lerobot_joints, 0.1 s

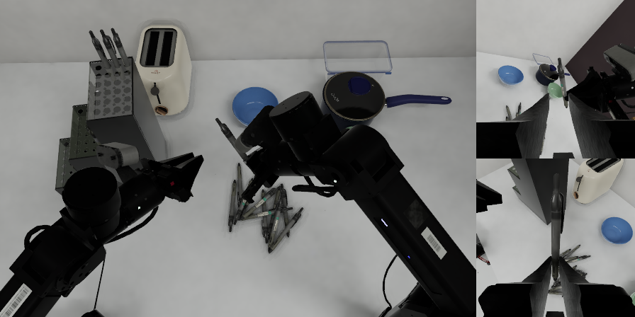R joints 42 96 121 -74 -8 -7, 290 -16 308, 34 55 -76, 80 -60 -7, 10. L joints -35 57 67 -22 9 -34, 269 80 354, 68 -69 -24, -46 -66 59, 25. Camera 0 0 902, 44 1 -90, 0 -100 -1
{"right_j1.pos": 42.5, "right_j2.pos": 95.9, "right_j3.pos": 121.1, "right_j4.pos": -74.3, "right_j5.pos": -7.7, "right_j6.pos": -7.0, "right_grip.pos": 11, "left_j1.pos": -35.4, "left_j2.pos": 57.3, "left_j3.pos": 66.7, "left_j4.pos": -22.3, "left_j5.pos": 9.4, "left_j6.pos": -34.4, "left_grip.pos": 28}

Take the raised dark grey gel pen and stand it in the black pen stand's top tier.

{"right_j1.pos": 42.5, "right_j2.pos": 95.9, "right_j3.pos": 121.4, "right_j4.pos": -73.5, "right_j5.pos": -7.9, "right_j6.pos": -7.1, "right_grip.pos": 0, "left_j1.pos": -37.7, "left_j2.pos": 58.3, "left_j3.pos": 65.6, "left_j4.pos": -19.5, "left_j5.pos": 6.8, "left_j6.pos": -38.0, "left_grip.pos": 29}
